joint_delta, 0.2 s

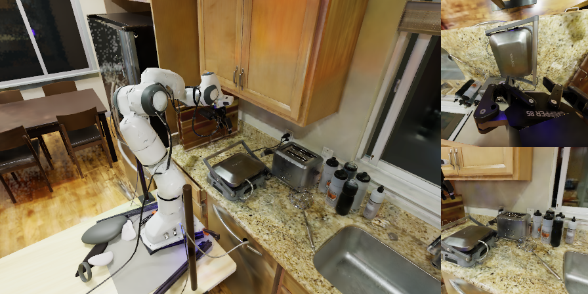R joints -6 -21 30 -135 -3 128 32, 461 174 356, 23 -14 -96, 13 99 -12, 84. Camera -319 -803 1060, 51 67 -55, 80 -60 0

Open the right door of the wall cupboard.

R431499543630526473458501
